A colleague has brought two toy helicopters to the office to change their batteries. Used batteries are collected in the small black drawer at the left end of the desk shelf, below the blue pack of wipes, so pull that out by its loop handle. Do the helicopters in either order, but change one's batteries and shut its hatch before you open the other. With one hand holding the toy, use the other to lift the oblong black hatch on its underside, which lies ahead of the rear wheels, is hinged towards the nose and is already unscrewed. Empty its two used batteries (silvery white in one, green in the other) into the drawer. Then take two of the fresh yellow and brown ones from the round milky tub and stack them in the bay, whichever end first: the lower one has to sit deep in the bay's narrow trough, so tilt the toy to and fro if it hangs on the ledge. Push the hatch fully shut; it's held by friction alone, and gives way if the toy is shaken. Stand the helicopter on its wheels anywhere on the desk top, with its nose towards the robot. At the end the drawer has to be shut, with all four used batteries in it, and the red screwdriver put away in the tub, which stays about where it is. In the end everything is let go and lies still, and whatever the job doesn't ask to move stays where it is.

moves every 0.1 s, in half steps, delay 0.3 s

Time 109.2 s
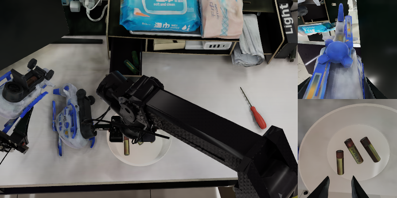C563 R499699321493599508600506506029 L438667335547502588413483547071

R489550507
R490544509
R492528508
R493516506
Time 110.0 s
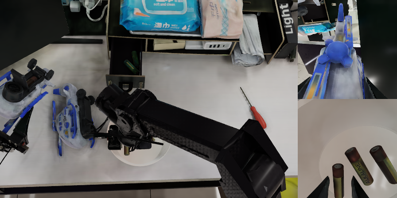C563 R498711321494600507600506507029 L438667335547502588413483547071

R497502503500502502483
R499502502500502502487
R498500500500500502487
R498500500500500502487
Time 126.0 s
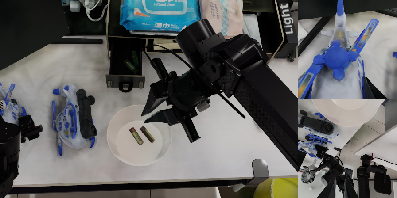C563 R505656318440579487544519412010 L425699332471555578592496538070

L502502500500500500515
L501506498
L501506496
L501506498
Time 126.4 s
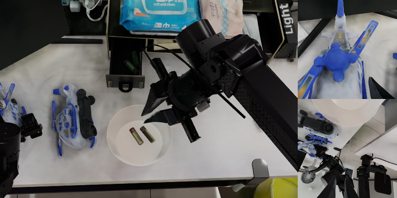C563 R505656318440579487544519412010 L425698332470554579592495538084

L500506498
L500504498
hold
L507490484
L512480471
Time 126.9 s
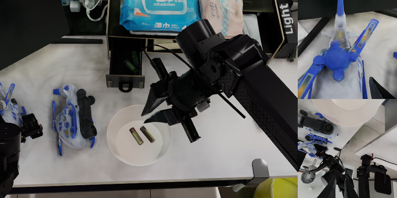C563 R505656318440579487544519412010 L425699332470555578592496538086

L521462442
L530452419
L541456412492500500500
L549466419487500499500
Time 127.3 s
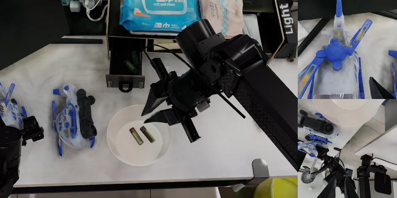C563 R505656318440579487544519412010 L427695329472554579593494537086

L561472443479502490500
L568474466472506484500
L573482505462512476488
L576496534452520470488
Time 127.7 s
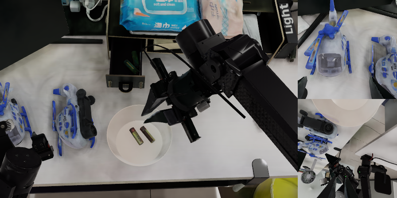C563 R505656318440579487544519412010 L438686315476557578594494534086

L568508562447524465493
L561516578444530464500
L551524587446532461500
L545526588446534461500
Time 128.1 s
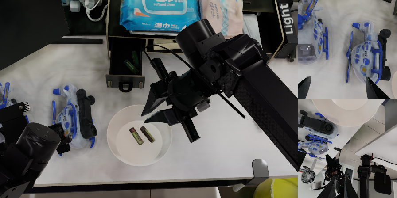C563 R505656318440579487544519412010 L450682316488574566594488531076

L533528587448532463500
L526528584450530462500
L516522560460524470500
L514514536470520476500
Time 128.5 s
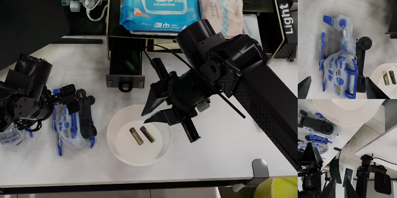C563 R505656318440579487544519412010 L459685335516592537594474523075

L511500510483512488500
L507496494492508492500
L504494489495504497500
L506494492
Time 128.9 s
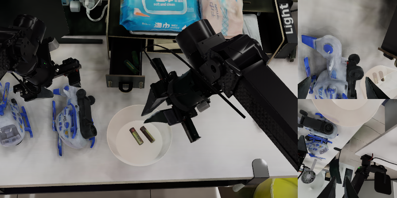C563 R505656318440579487544519412010 L461690350535593511591463519075

L505494495
L503496495
L503498497
L503498497
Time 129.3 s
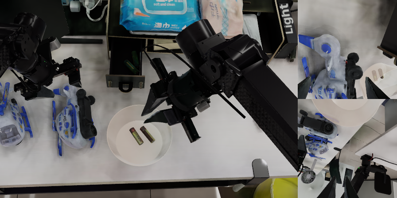C563 R505656318440579487544519412010 L461690350537593507591462518075

hold
hold
hold
hold
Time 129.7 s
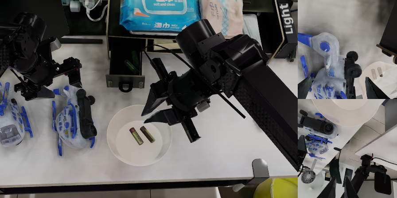C563 R505656318440579487544519412010 L462690349538592506591462518075

L508514500
L518528500501502498500
L531554501
L540568505503502497500
L536564506
L529554510
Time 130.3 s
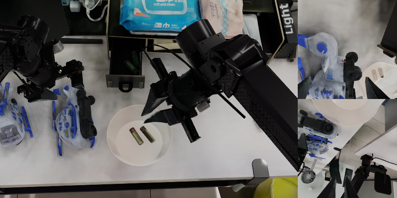C563 R505656318440579487544519412010 L463692349538592506591461517075

L516534508
L508522506
L503508503
L500504502
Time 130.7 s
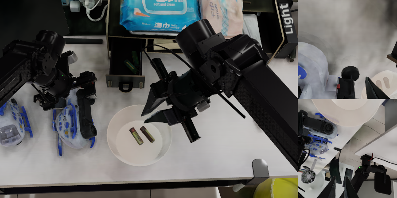C563 R505656318440579487544519412010 L470704349540592506590460515075

L500504500498498500460
L500504500498498500460
L500502500500500500460
L500502500500500500460
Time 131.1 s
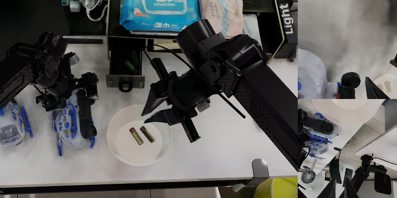C563 R505656318440579487544519412010 L470706350540591506590460515071

L500502500500500500460
hold
hold
hold
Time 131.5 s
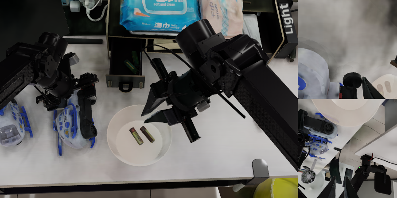C563 R505656318440579487544519412010 L470706350540592506590460515066

R500500500502508508540 L500486500
R502500500503514514540 L500472500
R503496503508526527540 L494444485502496489490
R503494505511536538540 L491420469505492476490
R502490510512542544533 L497404460510486456490
R501486512515542546518 L505404462513484443490
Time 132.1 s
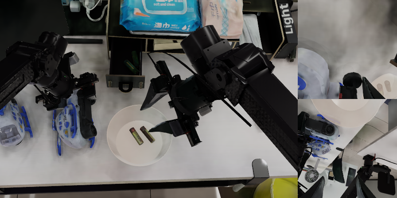C563 R507657317436576492538522410048 L470705349539592506590460516066

R501484512515544546505 L523408476516484435490
R503484514515544546500 L537406491517484432490
R506484517514546544500 L551404507517482432490
R508484515515546546500 L559402513517482432490
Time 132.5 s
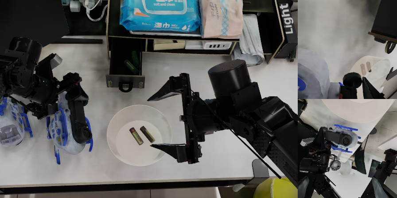C563 R509658317422561512512533406086 L468693342555582513580443521066

R509482514517546547500 L560406521518484436490
R511478514517548547500 L561408525518486438490
R513476513518548549500 L560410527517488443490
R517476512518548549500 L558410528518490446490
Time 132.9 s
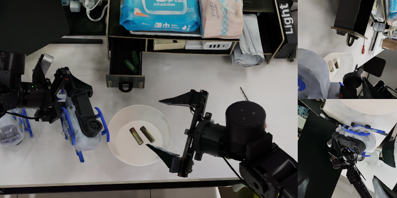C563 R511658318417536542472539412086 L475679342580552530546415525066

R519476512517548547500 L560410529518490446490
R521474511517546547500 L561416531518486446490
R518474508515536538500 L559412533520482444490
R518474506511526530500 L557404534521480440490
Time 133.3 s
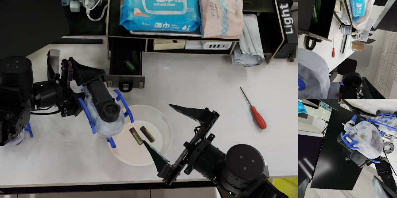C563 R513659319426511567440536428086 L486669346588522541514403521066

R511478504508514519500 L543412525519482448490
R506488501504506509500 L527422518517484459490
R504490499503502505500 L509438512514490474490
R504494499 L496456509511492485490
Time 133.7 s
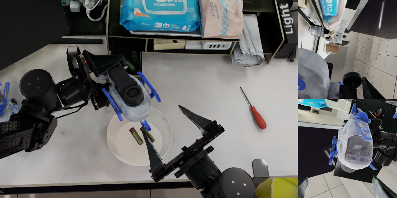C563 R516656320441493580421528445086 L498660351587493549483403516066

R504494499 L493466506508496492490
R501496498 L493468504509496494490
L495468503509496494490
L495470503509496494490
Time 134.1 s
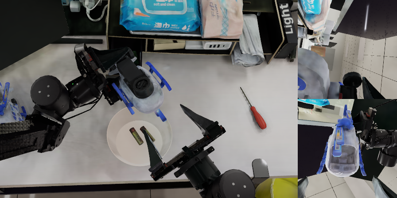C563 R516656320442491581420527446086 L501655353583482553471405512066

L495474503509496496490
L496482501505498497490
L498488500
L498494500
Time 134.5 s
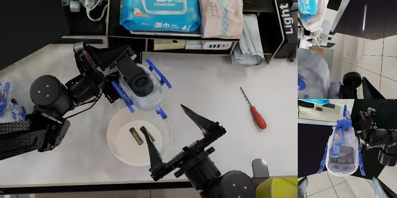C563 R517655320443490581420526446086 L501653353582479553469405510066

L498496500
hold
hold
hold
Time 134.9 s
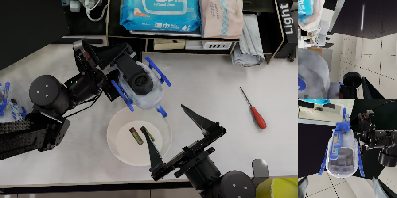C563 R517655320443490581420526447086 L501652353582477553469405508066

R494500512
R487502522499498502500
R473500541
R463496554502496508500
R461492554502496508500
R462488550503496505500
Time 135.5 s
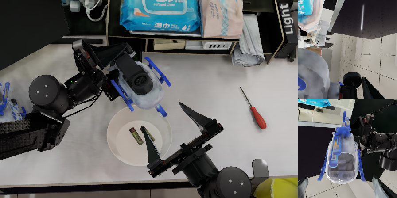C563 R515656323443491582419525446086 L501652353582477553468405508066

R468486538
R474490531
R484494520
R491498512
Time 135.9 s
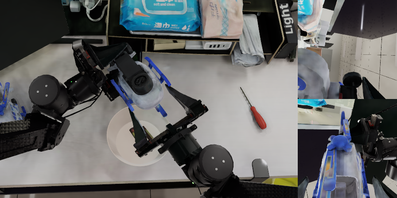C563 R508656333442489581419523446086 L501652353582477553468405508066

R495500505
R496500501
R496500501498498500460
R496500501498498500460
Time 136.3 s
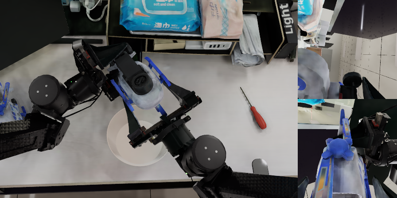C563 R506655337442488581419523446086 L501652353582477553468405508066

R498500500500498500460
R498500499500498500460
R498500499500498500460
R498500499500500500460
